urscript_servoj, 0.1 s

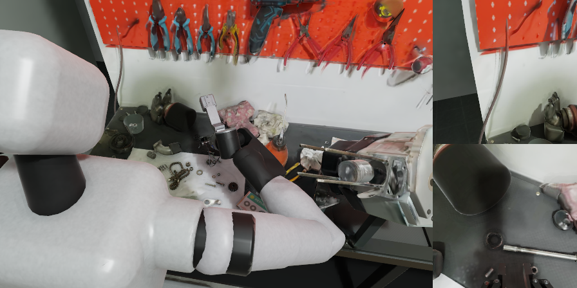R joints 31 43 -47 -105 65 44 -22, 523 -97 51, 66 36 -66, 47 -88 0, 20. L joints 8 14 -31 -127 -7 47 -43, 463 324 213, 93 -25 -27, -26 -96 -2, 70. Camera -177 -246 769, 68 12 -72, 17 -99 0
servoj([0.5387, 0.7521, -0.8156, -1.8307, 1.1342, 0.7661, -0.3896]) # right
rq_move(183) # right
servoj([0.1331, 0.2511, -0.5379, -2.2155, -0.1161, 0.8219, -0.7505]) # left
rq_move(0) # left

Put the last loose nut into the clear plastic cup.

servoj([0.5341, 0.8065, -0.8050, -1.8071, 1.1298, 0.7438, -0.3330]) # right
rq_move(186) # right
